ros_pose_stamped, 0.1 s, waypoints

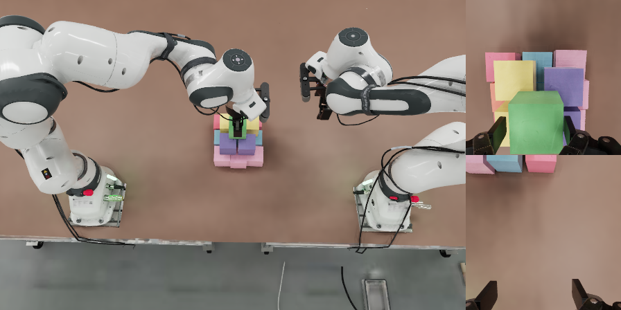R 246 -278 177, 0 0 -100, 100 2 0, 85. L 174 4 173, 0 -1 -100, -100 0 0, 69. Camera -311 4 1156, 35 1 -94, 2 -100 -1
right_pose: {position: {x: 0.2462, y: -0.2777, z: 0.1772}, orientation: {x: 0.701, y: 0.713, z: -0.001, w: 0.000}}
right_gripper: {position: 0.0855}
left_pose: {position: {x: 0.1742, y: 0.0044, z: 0.1726}, orientation: {x: 0.706, y: -0.708, z: 0.004, w: 0.001}}
left_gripper: {position: 0.0688}

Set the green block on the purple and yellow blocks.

right_pose: {position: {x: 0.2468, y: -0.2769, z: 0.1763}, orientation: {x: 0.703, y: 0.711, z: -0.001, w: 0.002}}
right_gripper: {position: 0.0856}
left_pose: {position: {x: 0.1739, y: 0.0052, z: 0.2315}, orientation: {x: 0.708, y: -0.706, z: 0.001, w: 0.001}}
left_gripper: {position: 0.0683}
